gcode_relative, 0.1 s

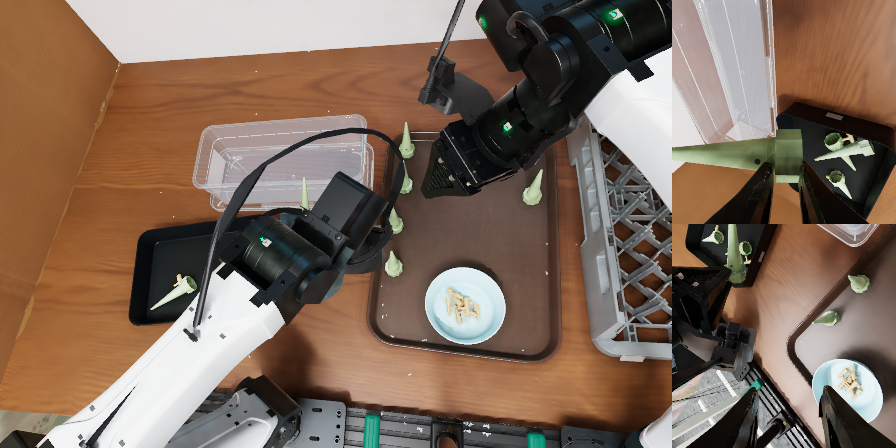R 281 17 284, -11 58 -81, 57 -63 -53, 33. L 241 200 188, 48 32 -82, -86 -3 -51, 13. Camera 40 24 754, 37 22 -91, 10 -98 -19

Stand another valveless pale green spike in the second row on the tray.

T1 G91 G1 X1.8 Y8.1 Z-3.3 A0.2 B-0.1 C0.0 S34.0
T2 G91 G1 X2.0 Y-22.6 Z2.4 A0.8 B-4.0 C-4.9 S7.2
